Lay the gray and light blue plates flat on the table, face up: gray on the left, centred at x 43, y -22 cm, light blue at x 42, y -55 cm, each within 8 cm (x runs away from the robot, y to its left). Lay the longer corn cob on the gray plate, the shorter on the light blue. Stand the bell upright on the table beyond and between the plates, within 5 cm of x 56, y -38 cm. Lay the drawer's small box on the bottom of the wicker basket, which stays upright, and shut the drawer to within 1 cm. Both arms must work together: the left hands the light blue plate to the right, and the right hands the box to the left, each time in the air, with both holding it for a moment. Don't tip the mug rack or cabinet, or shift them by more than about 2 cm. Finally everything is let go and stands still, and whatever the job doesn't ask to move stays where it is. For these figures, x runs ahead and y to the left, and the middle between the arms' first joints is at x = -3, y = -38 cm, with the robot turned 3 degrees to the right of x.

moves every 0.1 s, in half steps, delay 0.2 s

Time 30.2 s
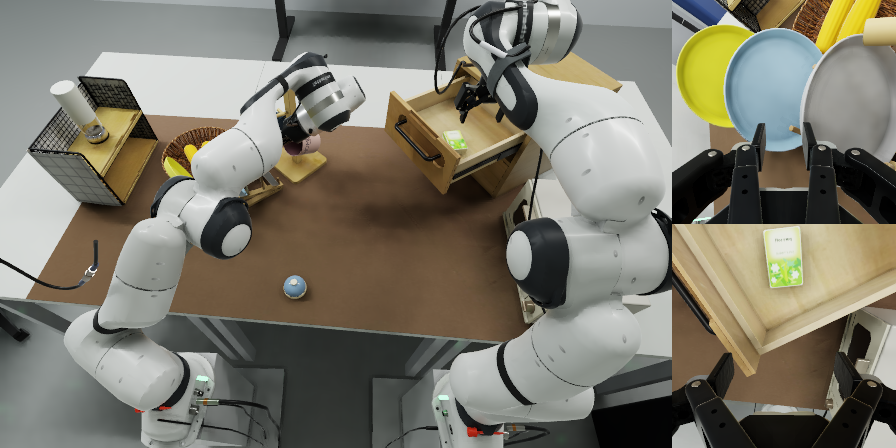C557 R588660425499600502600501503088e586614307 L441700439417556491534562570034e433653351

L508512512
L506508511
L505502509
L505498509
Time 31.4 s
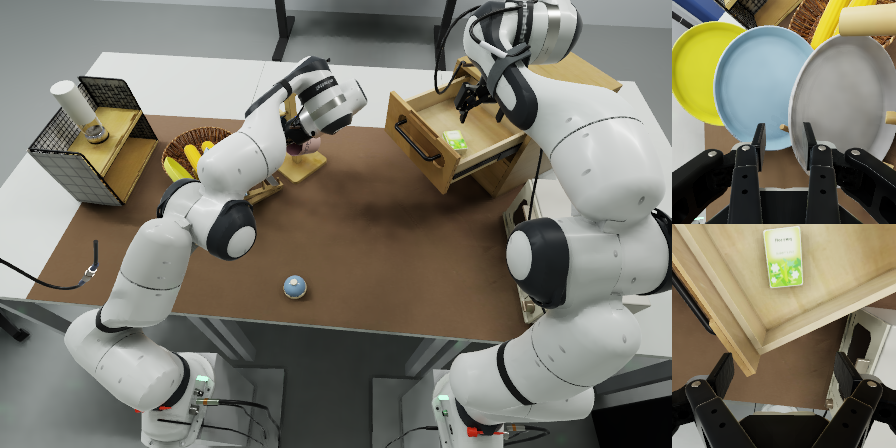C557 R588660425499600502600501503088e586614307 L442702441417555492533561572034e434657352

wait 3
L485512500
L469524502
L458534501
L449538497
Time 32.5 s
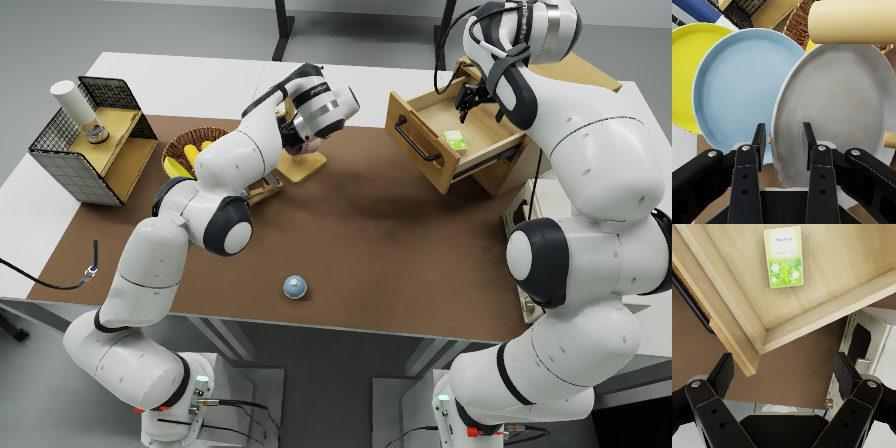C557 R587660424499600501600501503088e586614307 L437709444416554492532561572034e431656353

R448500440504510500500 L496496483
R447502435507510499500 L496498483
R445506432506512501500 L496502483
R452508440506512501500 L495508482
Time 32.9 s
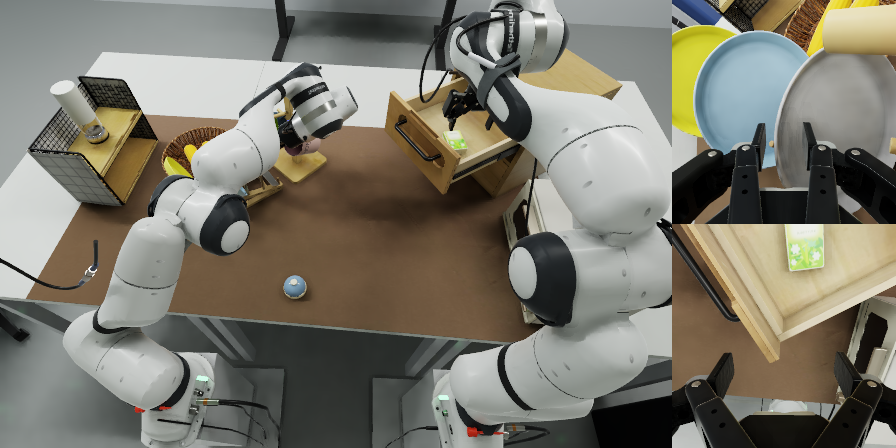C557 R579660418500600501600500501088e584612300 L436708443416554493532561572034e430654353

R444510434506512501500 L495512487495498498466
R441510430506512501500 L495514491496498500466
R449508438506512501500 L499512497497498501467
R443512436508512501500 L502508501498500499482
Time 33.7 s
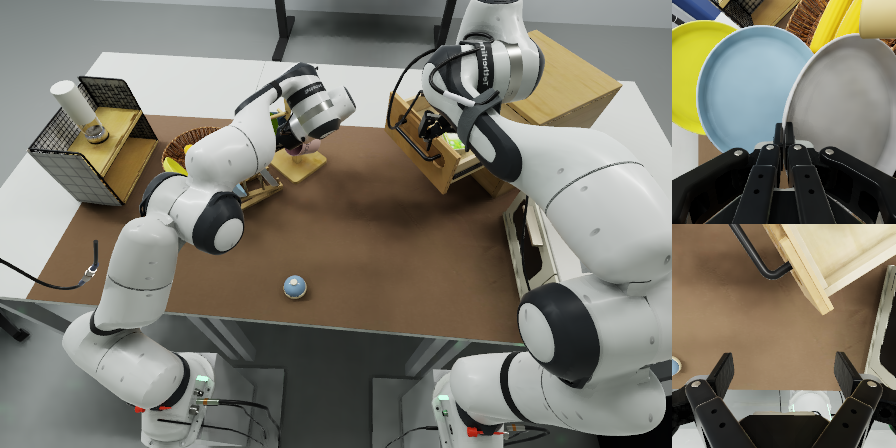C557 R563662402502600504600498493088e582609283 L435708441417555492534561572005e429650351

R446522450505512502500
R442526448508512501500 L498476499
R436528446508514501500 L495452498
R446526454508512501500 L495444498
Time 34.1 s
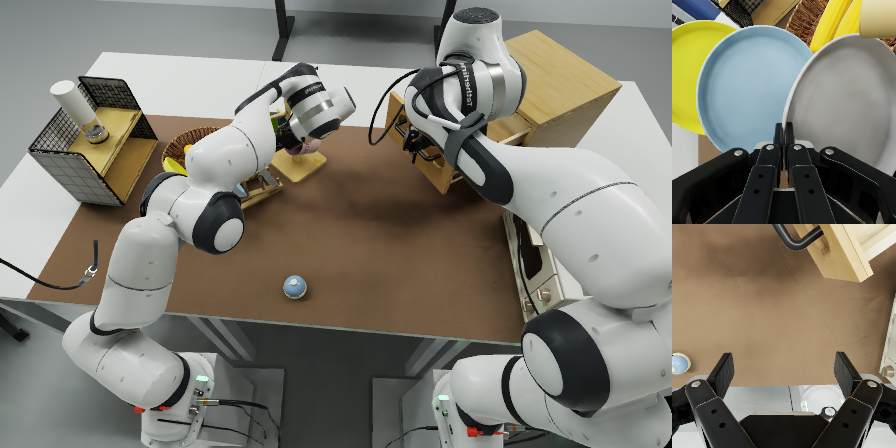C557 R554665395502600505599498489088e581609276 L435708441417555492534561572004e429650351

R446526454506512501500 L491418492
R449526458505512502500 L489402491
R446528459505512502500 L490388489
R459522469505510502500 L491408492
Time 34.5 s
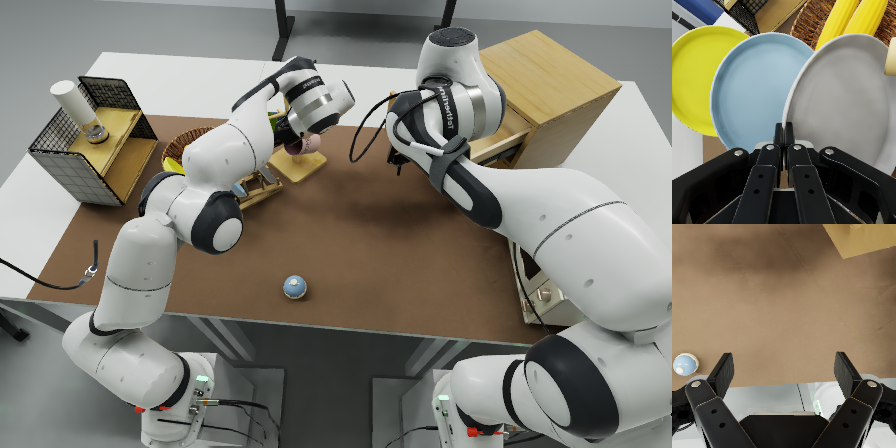C557 R546669388504600507599498485088e580610271 L434703441417556491533561572004e428649351

R455526467505510502500 L502426470502508495496
R449530467507510503500 L513442447503512488496
R447530466507510503500 L518454434505516485496
R442534464505512502500 L521472417507518479496
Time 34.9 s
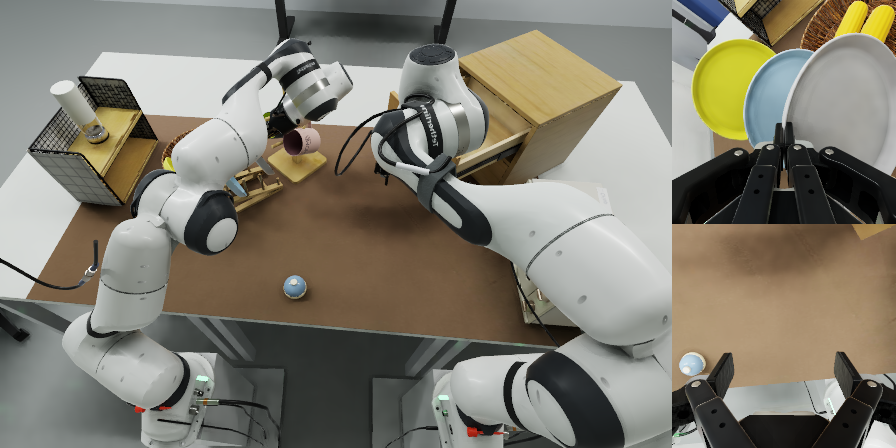C557 R539673384504600508598497481088e579610268 L434692439419558491535560572004e427644348

R439536460505512502500 L517488407509520474496
R442534464505512502500 L511502406509518474496
R437540464505512502500 L499514408510520472496
R434544462505514502500 L490524413511520470496
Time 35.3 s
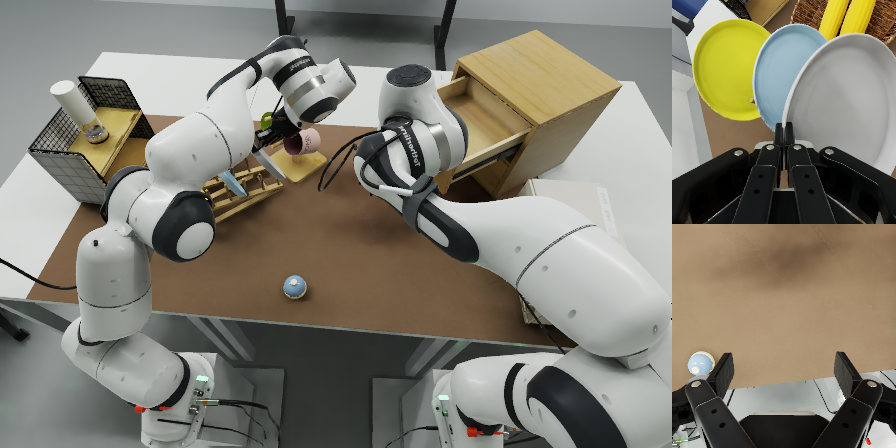C557 R530678379505600509597498478088e578610266 L441689429427568498548553570004e421632338

R445536467505512502500 L486524428511518474496
R442540468505512502500 L479528434512518473496
R438542468505512502500 L478534440512520468496
R445536471505512502500 L480530452510518472496
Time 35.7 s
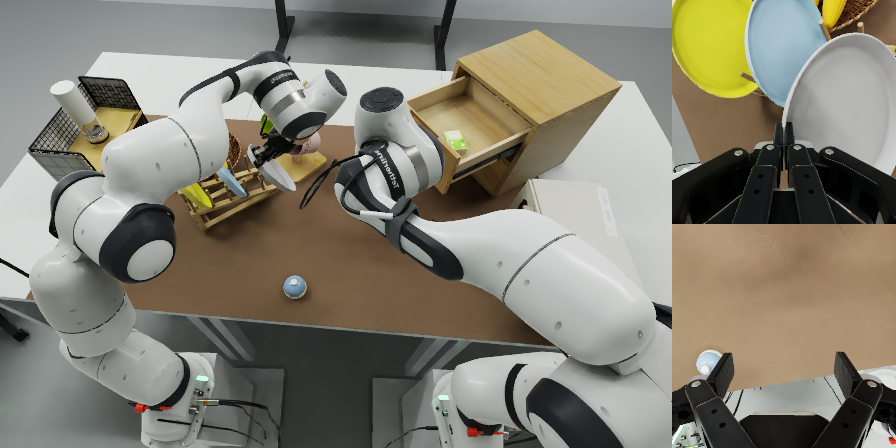C557 R521684374506599510596497474088e577611265 L444693419438578507561543567004e412620324

R439540469505512502500 L474532454510520472496
R433544468505512502500 L475532458510524467496
R441540474503512503500 L478528466508522471496
R437544475503512503500 L471530467509522469496
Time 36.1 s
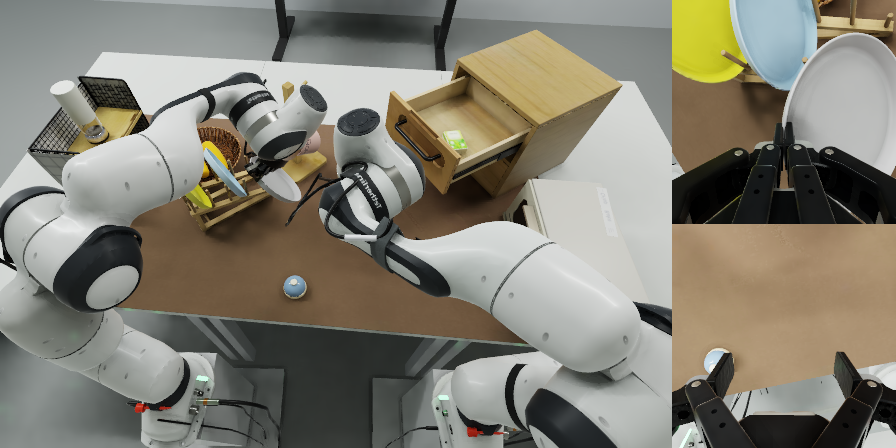C557 R513690370507599512595497470088e576611264 L443699412451586514571530563004e405614311

R433546473503512503500 L470532469510524467497
R442540479504510502500 L474526475511522470496
R437542475504510502500 L474528474510522467496
R434544476504512500500 L476532474511524465496
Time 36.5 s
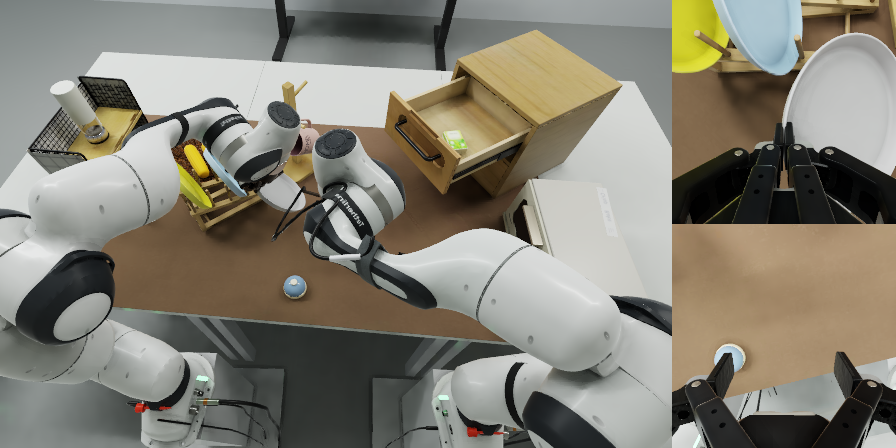C557 R504696365507599513594498466088e574611265 L442706408467592521580516558004e399611299

R445538480504510500500 L479524478511522470496
R439542480504510500500 L477528477512524468496
R435544480504512500500 L480530476511526465496
R441536485504510500500 L485524478511524470496
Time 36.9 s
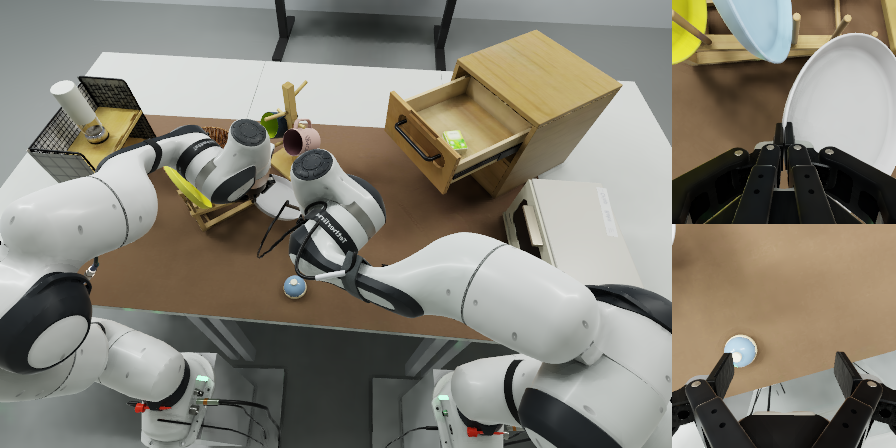C557 R495702360507599514592499462088e572611269 L439713405483595526586501551004e394611290

R436538483504510500500 L486526477512524468496
R429538482504510500500 L492530474512526464496
R436532487504510500500 L497522477512524468496
R428536484502510501500 L493530475513524466496
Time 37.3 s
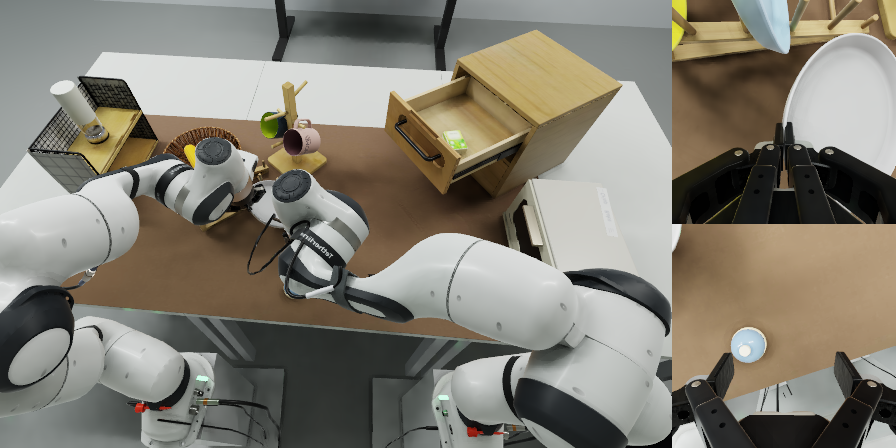C557 R487709356509598516591499458088e571611274 L436720402500595530589486544004e390611285

R424542484502510501500 L493536475513526464496
R433536488501510503500 L498530479512522468496
R435542489501510503500 L494546478511522470496
R439546491501508503500 L497554481510522472496
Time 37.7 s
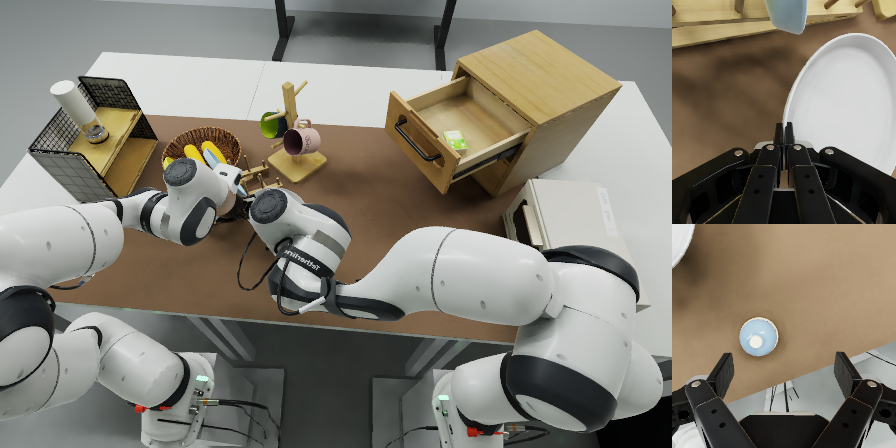C557 R479715352511598518589498454088e568611282 L433727399518593533589470535004e384612284

R442546492501508503500 L499560482512522473496
R452546494500506504500 L500560489509518480496
R462540501498506504500 L503554497507514490496
R472532505 L507542505506510496496
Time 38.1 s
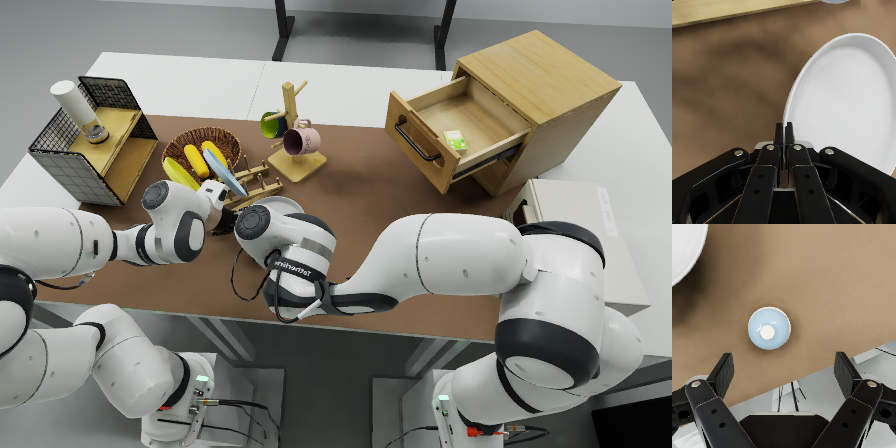C557 R472722350511598518587499452088e566613292 L431736395534588534586456528004e375613290

R477524507 L506534511507508499496
R479518508 L504528515506506501496
R483514508 L502522516505506502496
R485512509 L502518516505506502496
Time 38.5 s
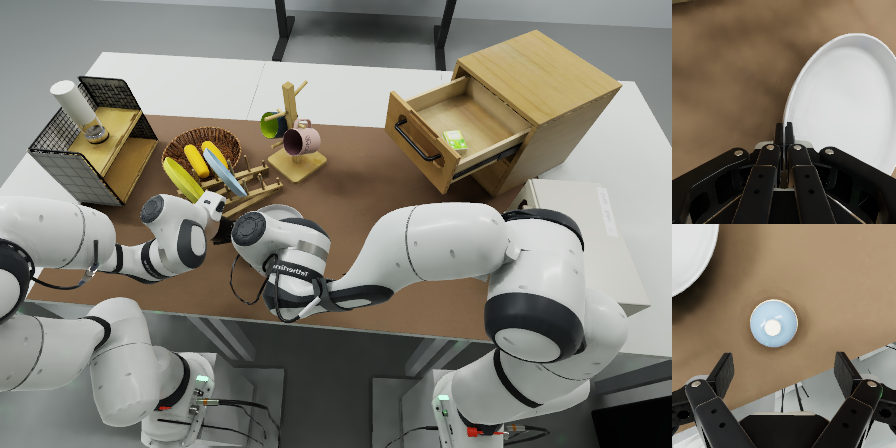C557 R470728349511598517587498450088e565615299 L431743393539586534584452525004e370614299

R485510509 L501514518506506501496
R485510509 L501514518506506501496
R487510510 L503512519506504501496
R487506510 L505506519506504501496
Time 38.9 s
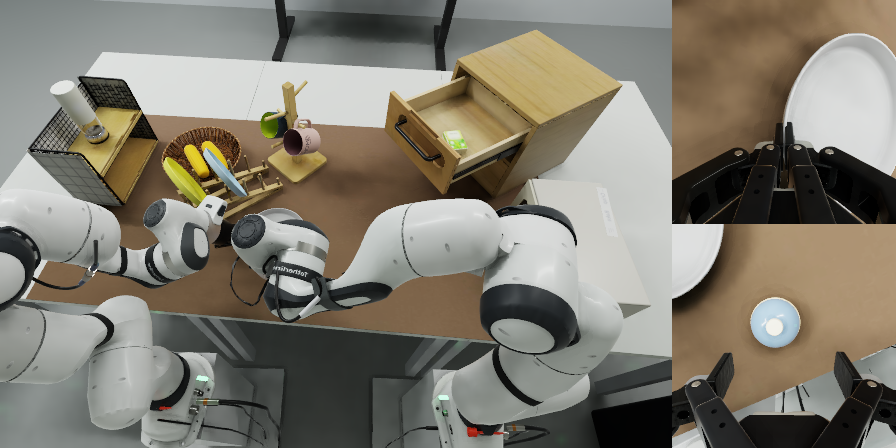C557 R469730349511598516587498450088e564616302 L431747393539586533584453525004e369615304

R489502510 L505500519506504501496
R489498510 L504496517506506501496
R489496510 L502496516505506502496
R489496510 L502496516505506502496
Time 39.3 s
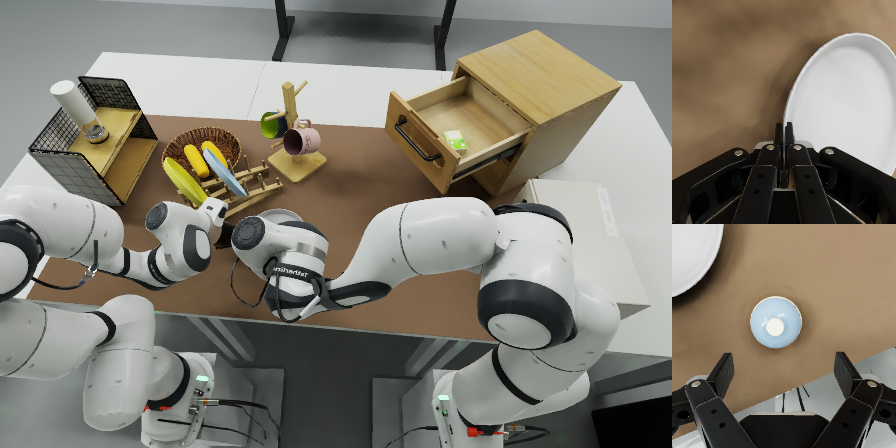C557 R469732349511598516587498450088e563616303 L431749393539586534584452525004e368616307

R490496509 L503496514
R493498506 L501496512
R497500503 L500496509
L499496506
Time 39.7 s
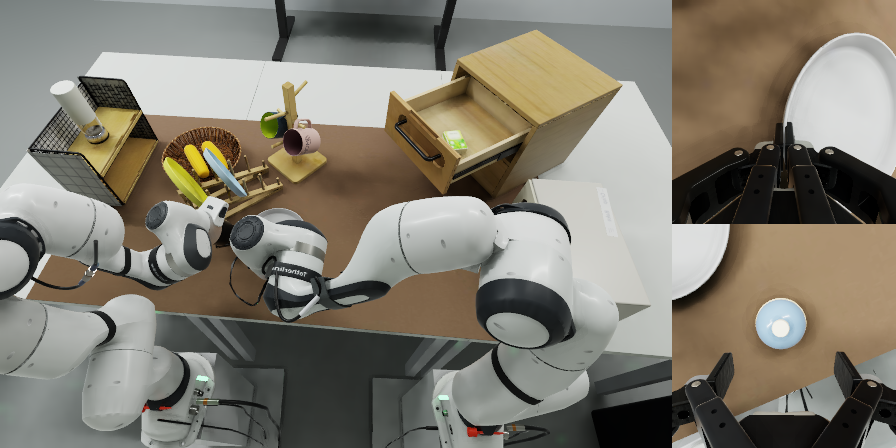C557 R467731350511598517586500450088e563616303 L431749394539586534585452522004e368616308

L500498504
hold
hold
hold
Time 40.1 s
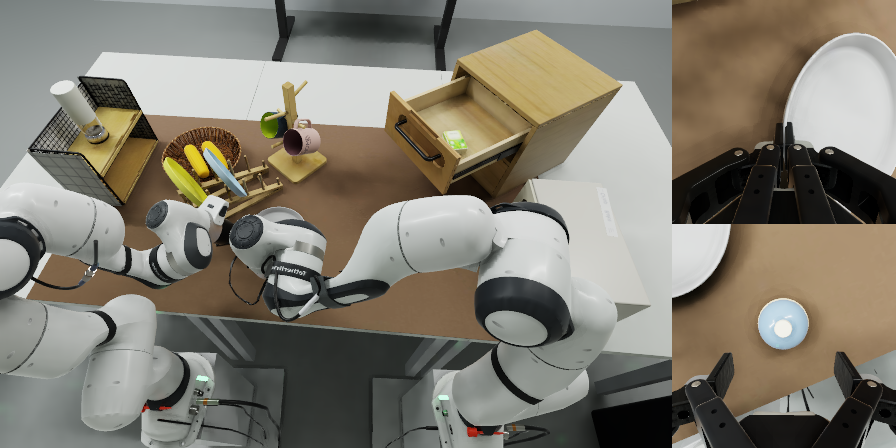C557 R467731350510598517586500449088e563616304 L431748395539585535585452521004e368616309

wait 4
R505522504 L500500500498498499520
R508542508 L500498500498498499520
R510570511 L500498500498500499520
R512592512500502500500 L501500498498500499509
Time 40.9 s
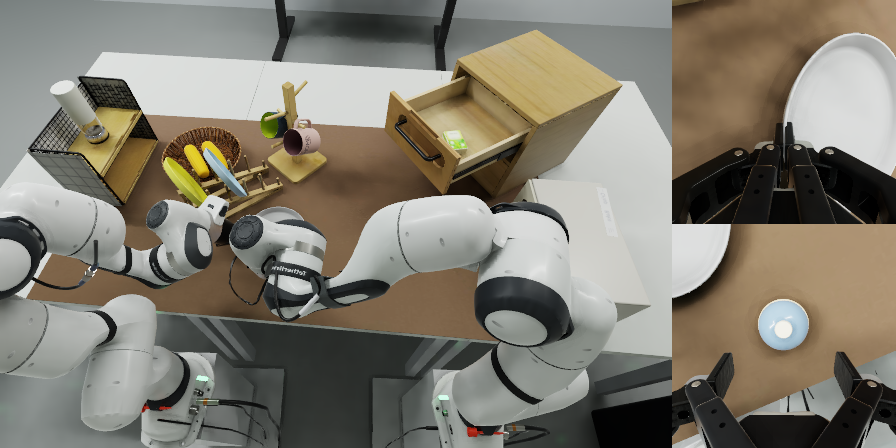C557 R467732351510598518586500450088e563617305 L431748396539585535585453521010e369616309

R512594507 L492482488
R511586505 L483466479
R507572503 L477444477496498505510
R507562503 L474432475492494509510
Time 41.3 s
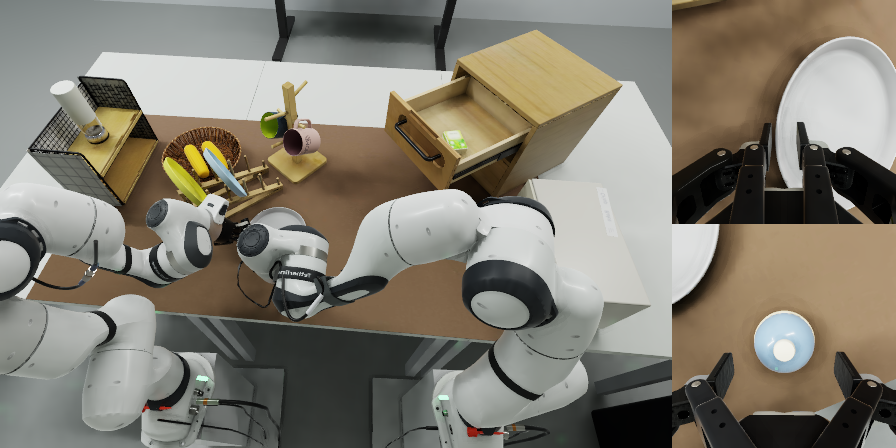C557 R469743353511598519586500449088e561620310 L431747396539585535585452521024e369615306

R505540502 L482422481488492517509e558486357
R505524498 L486414487486490522500e561492365
R503510497 L491414500483486528500e567496392
R503502497 L493416512482484531500
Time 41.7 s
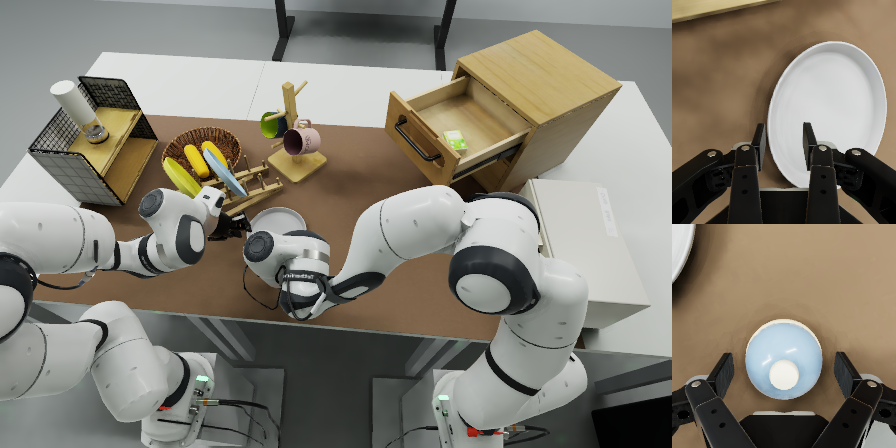C557 R469751354511598518586500449088e559623315 L430738394535588533587456525035e375613292

R503500497 L495426517480482535500
R503500497 L497432521479482537500
R505500498502500501460 L496436524479480537500
R505500498500500500460 L495440531479480537500
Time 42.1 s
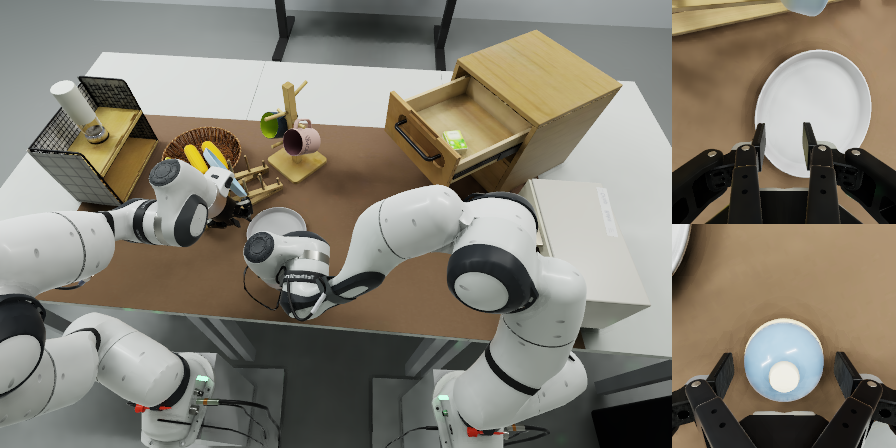C557 R469752354511598517586500449088e559624316 L432725396521594527589470533035e383612280

R506500501500500500460 L490444537479480539500
R506498501500500500460 L490448544479480539500
R504498500500500500460 L487450549479480539500
R504498500500500500460 L486452553479480539500
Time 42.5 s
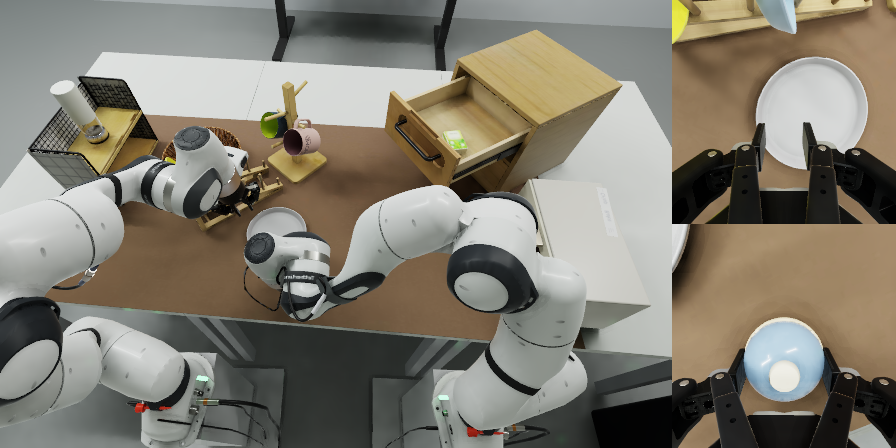C557 R469752354510598517586500449066e559623316 L435714398505598519590488543035e389612282

R504468500500500500460 L481454557480480539500
R504438500 L478456560480482539500
R503438499 L478470551485486530500
R512424512 L476474550488486527500
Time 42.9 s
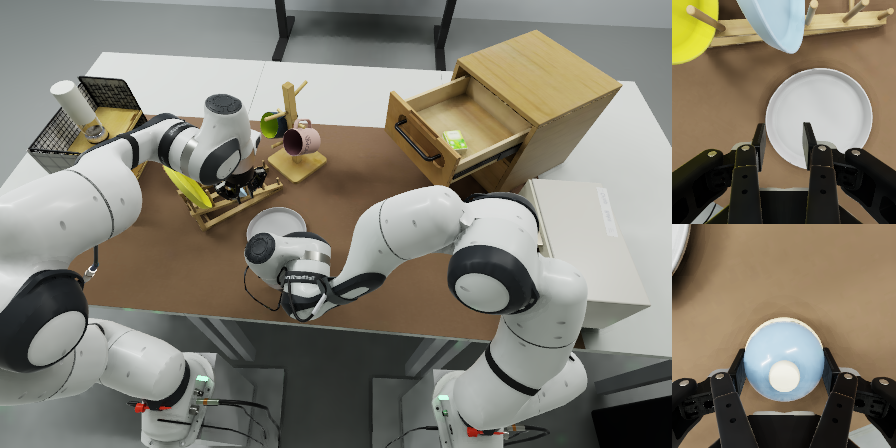C557 R469752354510598518586501449066e559623315 L435706403488599509586506550035e394611292

R523418523 L471476546488486527500
R530412535496498494490 L468472547487486529500
R536430553496498494490 L468468547487486529500
R536448566495498496490 L469470552488486527500
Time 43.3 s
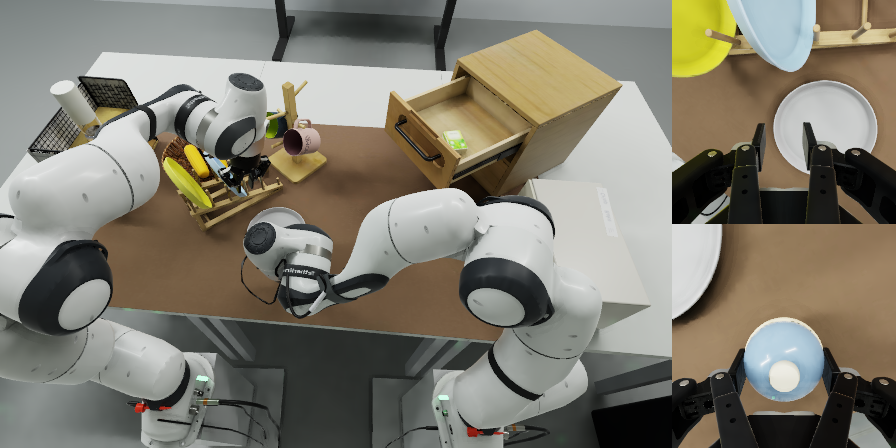C557 R469742357508598520585503448066e561619310 L435702408477597501582519554035e398612302

R537468575493498495490 L469472552488486527500
R528482560491498496490 L470478544491488525500
R527488564491498496490 L469478545491488525500
R524490570491496496490 L467476545491488525500
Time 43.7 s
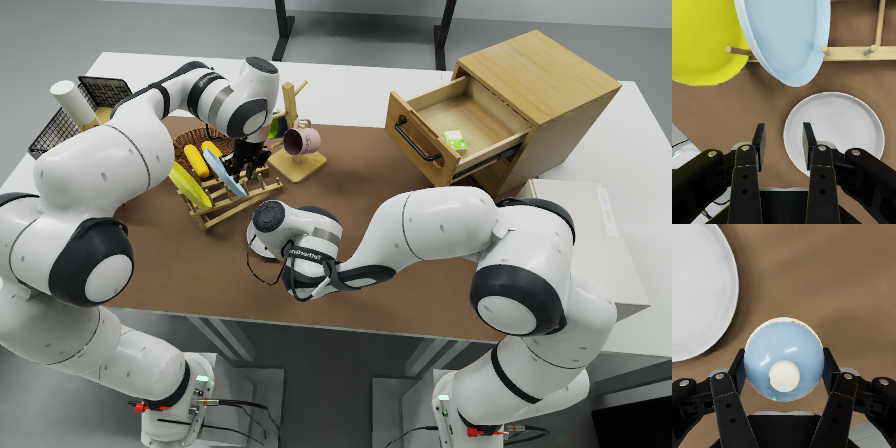C557 R475735368509597522585504448066e565617307 L433698413467594493577531556035e402614312

R525492578488496497490 L466472548491488526500
R517496566488496497490 L470478544492490523500
R516500573488498497490 L471478546491490525500
R515502576490496498490 L471478546491488525500
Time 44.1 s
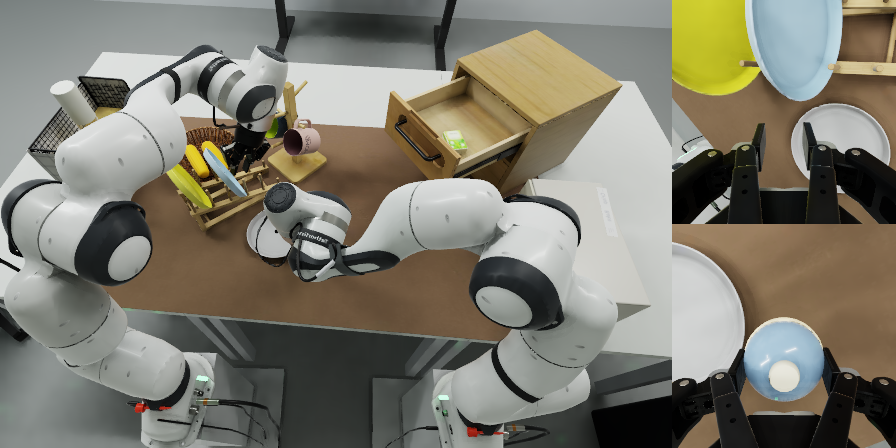C557 R480733378510597522585503448066e566618309 L431695417460591487572539557035e405617321

R516502588490496498490 L468474549491488526500
R511502575491496496490 L471478546494488524500
R510504581491496496490 L468478547493488525500
R509506585491496496490 L465478546491488525500
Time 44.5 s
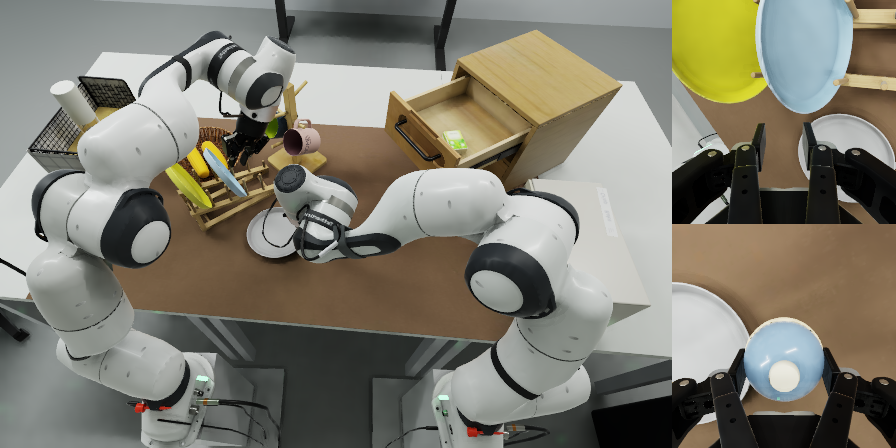C557 R484733389509597521585503448066e567619313 L429692421454587481566548557035e408622330

R511508594493496497490 L461476549491488526500
R509508580493496497490 L465480544492490523500
R507512584491496496490 L462486542492490523500
R507512588491496496490 L457490538492490523500
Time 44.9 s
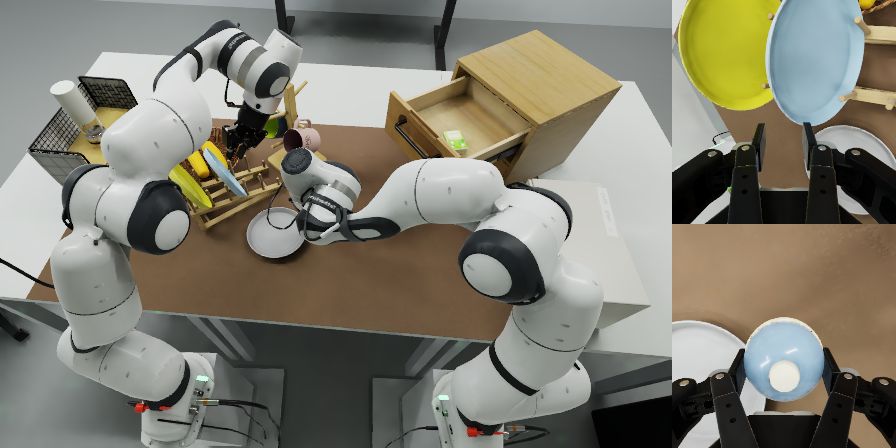C557 R487733401509597521585503448066e567622319 L427690426448582475559556558035e412628339

R508514597491496496490 L452492536492492523500
R505514583493498497490 L456492531494494519500
R503528582491498496490 L450502520495496517500
R503540582491498496490 L443512510495496515500
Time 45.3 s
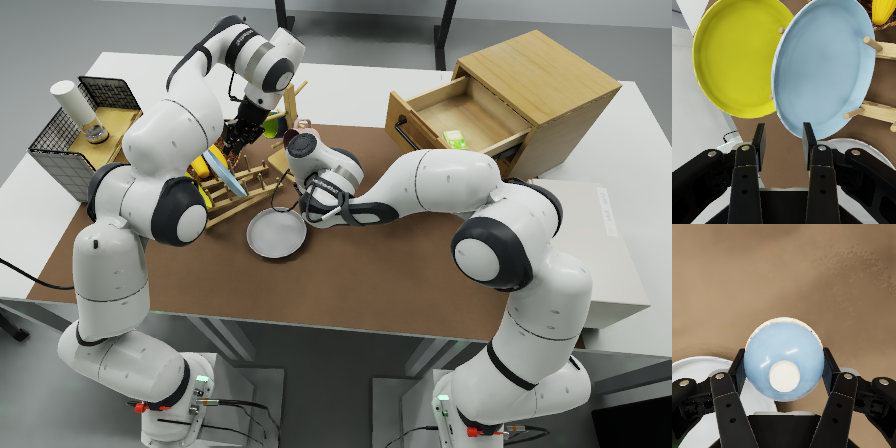C557 R489733413509597521585503448066e567627325 L424690429443576469553562558035e415635346

R502548586491496496490 L436518502495496515500
R499544572493496497490 L439512499496498514500
R496554553493496497490 L448506499497498512500
R494558533493498495490 L458498501500500509500
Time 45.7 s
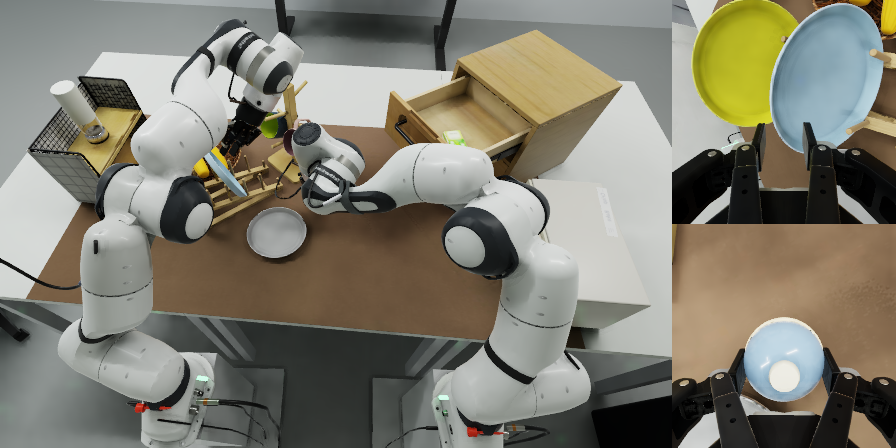C557 R491736424509597521585503448066e566632332 L421693431441573466549566557035e416638349

R493558521493498495490 L463494504500502509500
R492554518493498495490 L465492504501502507500
R493546516495498498490 L465492504501502507500
R495540517 L465492504501502507500
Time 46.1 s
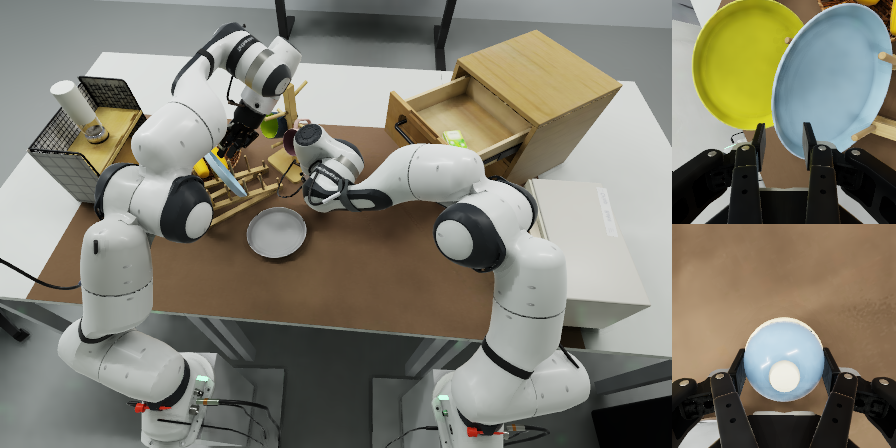C557 R491743428510598520586502448066e565637337 L419695430441572465548567557035e415638349

R495536517 L470494504501502507500
R494534519 L479494502
R492534518 L489496500
R493536516 L497496497
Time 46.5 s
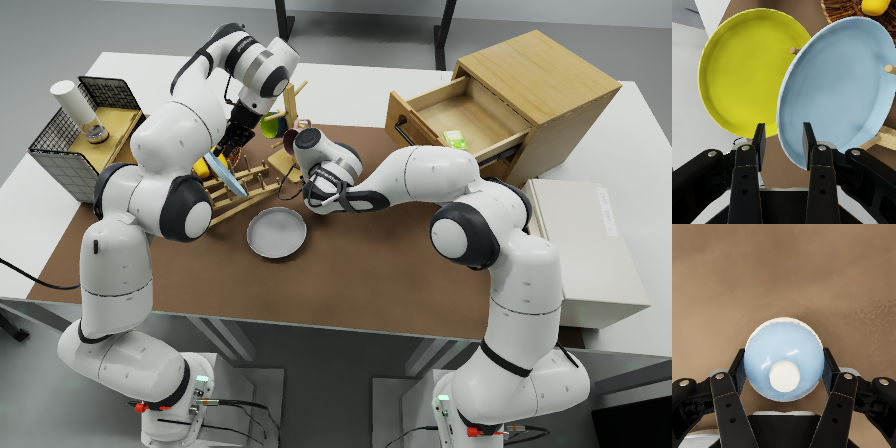C557 R491747428510598519586501448066e564640338 L415694431438570465546568557035e415638349

R493532516 L499496497
R492526514 L501498498
R492520514
R493516512
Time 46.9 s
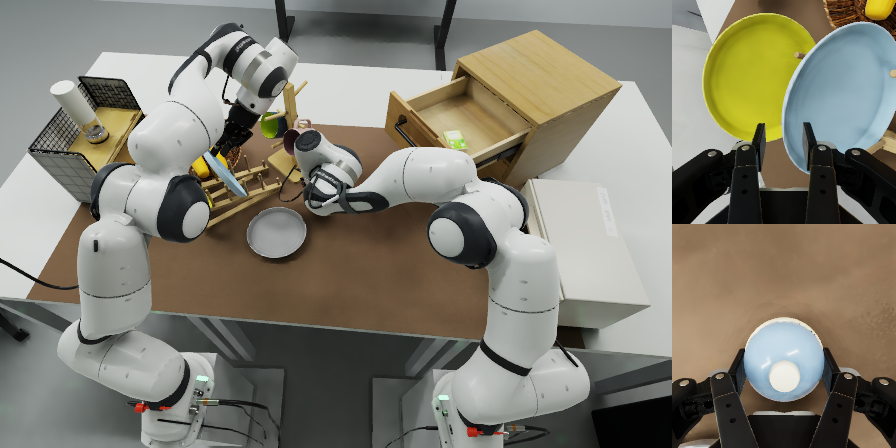C557 R491750429510598519586501449066e564641339 L414693431438570466545568557035e414637348

R493514512
R494516513
R495516511
R497512507
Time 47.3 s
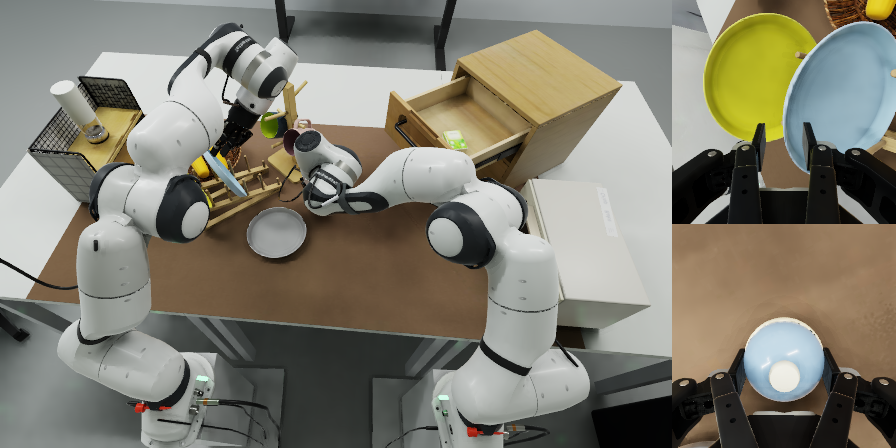C557 R491750430510598519586501449066e563642340 L414693430438570466546568557035e414637348

R498506504
hold
R503498497
R505498493
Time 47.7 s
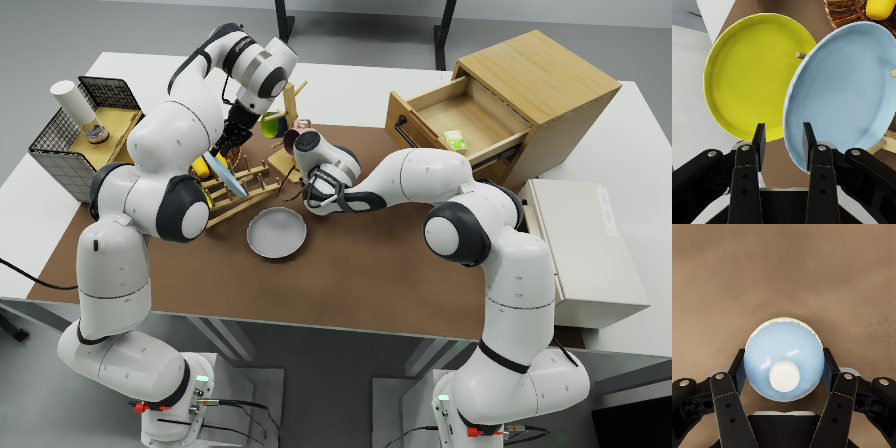C557 R490752431510598518586501448066e563644341 L414693430438570466546568557035e414637348

R505496493
R504496495
R503496497
R503496497
